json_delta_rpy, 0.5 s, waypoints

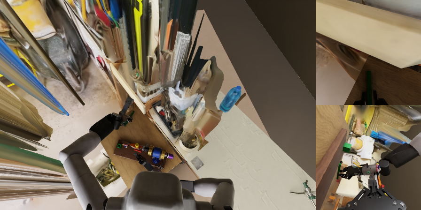R 294 151 68, 63 76 12, -31 11 94, 0. L 583 239 -32, 49 -15 -86, -40 -92 -6, 19. Camera 37 12 1202, 47 2 -88, 5 -100 1

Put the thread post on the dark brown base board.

{"right": {"position": {"x": 0.3, "y": -0.1, "z": 0.0}, "rotation": {"roll": 0.0, "pitch": 0.1, "yaw": 0.0}}, "left": {"position": {"x": 1.4, "y": -0.9, "z": -2.1}, "rotation": {"roll": 0.1, "pitch": 0.0, "yaw": 0.0}, "grip": 0.17}}
